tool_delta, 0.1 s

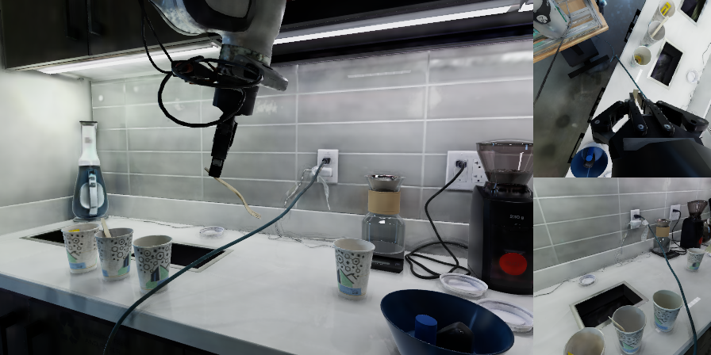R -97 42 570, -28 95 16, -5 -18 98, 11. Camera 327, 0 10 99, 100 0 0

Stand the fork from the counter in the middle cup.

R535538506497520520489
